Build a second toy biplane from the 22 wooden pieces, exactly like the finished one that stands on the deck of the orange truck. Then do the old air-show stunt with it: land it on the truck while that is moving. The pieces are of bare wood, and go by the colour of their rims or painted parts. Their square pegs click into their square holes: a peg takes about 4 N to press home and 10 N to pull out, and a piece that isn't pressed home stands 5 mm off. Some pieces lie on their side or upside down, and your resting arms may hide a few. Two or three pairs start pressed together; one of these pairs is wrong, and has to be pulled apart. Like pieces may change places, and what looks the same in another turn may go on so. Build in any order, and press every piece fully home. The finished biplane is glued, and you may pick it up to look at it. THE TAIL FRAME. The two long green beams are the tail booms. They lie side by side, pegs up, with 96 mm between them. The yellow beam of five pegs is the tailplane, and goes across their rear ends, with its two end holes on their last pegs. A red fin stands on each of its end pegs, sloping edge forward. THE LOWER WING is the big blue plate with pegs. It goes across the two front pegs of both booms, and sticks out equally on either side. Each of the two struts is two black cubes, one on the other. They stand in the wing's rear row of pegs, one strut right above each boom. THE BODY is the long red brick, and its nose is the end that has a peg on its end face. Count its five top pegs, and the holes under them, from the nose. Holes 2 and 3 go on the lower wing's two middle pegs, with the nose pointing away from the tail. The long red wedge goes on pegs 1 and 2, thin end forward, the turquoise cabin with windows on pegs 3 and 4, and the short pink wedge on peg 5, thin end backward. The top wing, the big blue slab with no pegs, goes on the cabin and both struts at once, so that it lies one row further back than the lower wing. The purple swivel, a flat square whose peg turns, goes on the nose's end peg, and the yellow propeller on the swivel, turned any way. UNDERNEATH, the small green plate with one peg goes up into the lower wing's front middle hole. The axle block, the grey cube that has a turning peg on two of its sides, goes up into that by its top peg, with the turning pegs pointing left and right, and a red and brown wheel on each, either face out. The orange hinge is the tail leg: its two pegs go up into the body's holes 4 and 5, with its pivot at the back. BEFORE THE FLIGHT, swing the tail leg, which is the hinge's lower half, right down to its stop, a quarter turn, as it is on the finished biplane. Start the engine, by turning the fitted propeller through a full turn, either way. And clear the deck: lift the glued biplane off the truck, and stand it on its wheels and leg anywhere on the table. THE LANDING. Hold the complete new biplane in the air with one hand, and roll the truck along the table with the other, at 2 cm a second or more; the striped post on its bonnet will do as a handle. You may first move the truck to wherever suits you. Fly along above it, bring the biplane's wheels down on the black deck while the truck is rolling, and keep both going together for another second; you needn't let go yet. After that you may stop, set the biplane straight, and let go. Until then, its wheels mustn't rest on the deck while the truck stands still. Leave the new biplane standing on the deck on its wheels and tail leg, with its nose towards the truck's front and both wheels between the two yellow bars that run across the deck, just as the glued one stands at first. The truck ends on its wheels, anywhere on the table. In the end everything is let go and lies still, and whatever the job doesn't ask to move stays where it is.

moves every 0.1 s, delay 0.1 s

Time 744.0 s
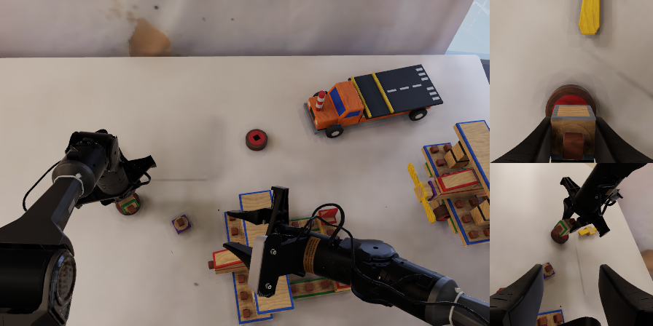C561 R493657305419544539510445583044 L435698339493599514585499553031

L499496500
L499496500
L499496500
L499497500
L500497500
L500497500
L500498500
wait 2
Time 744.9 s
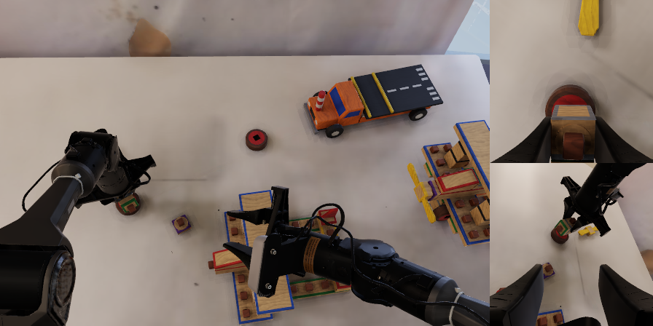C561 R493657305419544539510445583044 L435697339493599514585499553031

hold
L499501500500503501490
L498503499501507502490
L499504499501506502490
L499505499500504502490
L499505499
L499504499
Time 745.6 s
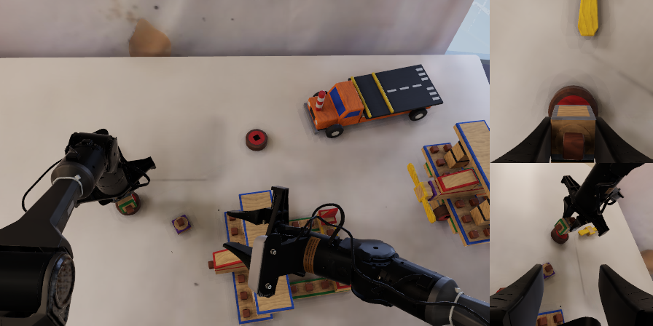C561 R493657305419544539510445583044 L434697339492599515587500550031

L500504499
L500504499
L500505499
L500506499
L500506500
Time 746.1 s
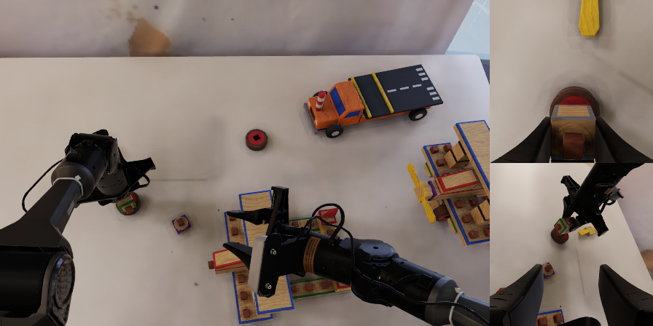C561 R493657305419544539510445583044 L434698339491598515587500549031

L500505500
L500505501
L500506501
L500507501
